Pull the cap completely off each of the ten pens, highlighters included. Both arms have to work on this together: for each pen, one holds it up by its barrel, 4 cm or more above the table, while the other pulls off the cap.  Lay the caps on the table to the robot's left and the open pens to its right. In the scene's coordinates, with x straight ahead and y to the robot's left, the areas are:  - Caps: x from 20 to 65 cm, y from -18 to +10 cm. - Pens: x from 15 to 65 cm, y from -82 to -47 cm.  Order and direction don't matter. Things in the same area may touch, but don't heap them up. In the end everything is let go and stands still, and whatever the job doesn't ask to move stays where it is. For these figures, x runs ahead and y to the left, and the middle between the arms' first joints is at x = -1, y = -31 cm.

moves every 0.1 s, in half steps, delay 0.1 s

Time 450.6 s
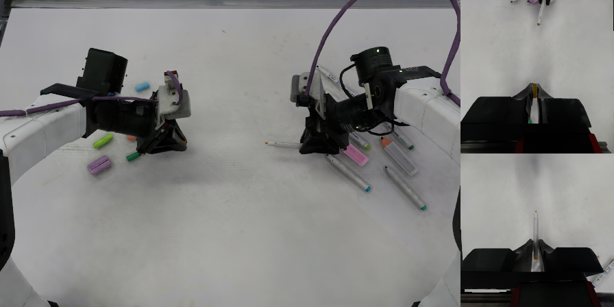C567 R531684335424565502513513598011 L477683336583556503509492401011

R572502458522552500491 L422516481511460496490
R570506471523558500490 L424516492515454494490
R571514473522560500490 L425516499516452496490
R572516470520560501490 L429520504516456496490
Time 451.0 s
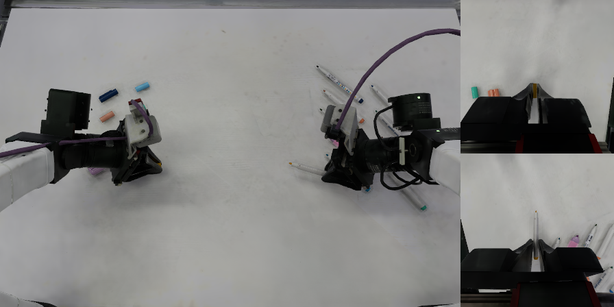C567 R542686321426564520534511594011 L464687327582555517525492404011

R573514472520560501490 L432526507516462496490
R553508488517544500490 L454518515512474498490
R548512490515538499490 L469526514508484499490
R544518492512532498490 L481524518508492499490
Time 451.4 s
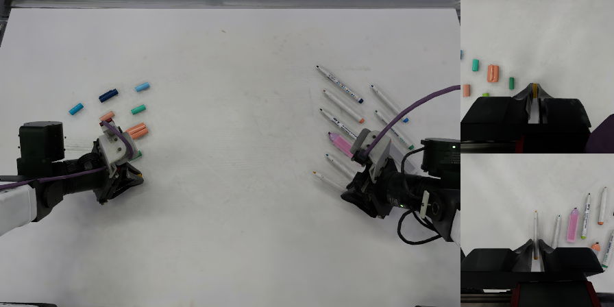C567 R552689314434561544558505581011 L454691324577553536544496410011

R547526482509532496490 L481532512506496498490
R537528486507524497490 L483536506
R528526496509516496490 L489528504
R521530498507510497490 L497518503
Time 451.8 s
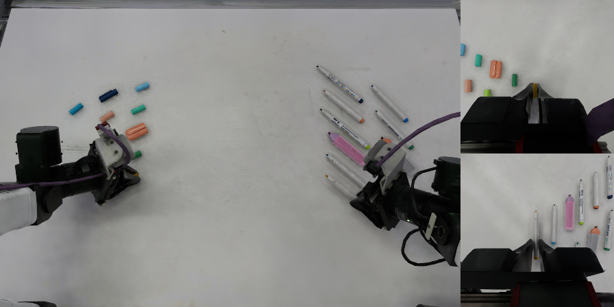C567 R557692311440560553568504573011 L452695325576552539547498412011

R516530498505508496490 L499514503
R514528497505506496490 L498516501
R512522498505504496490 L497516499
R512524498505504496490 L497516499
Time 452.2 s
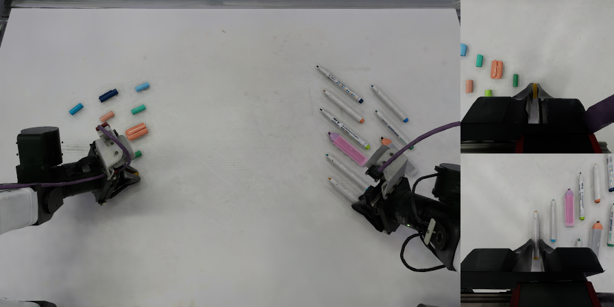C567 R558695310441560554570503572011 L452695326576551540547500412011

R510526498505504496490 L499514496
R507524497505502496490 L499514496
R508518499505502496490 L499512496
R509510501507502497490 L499512496
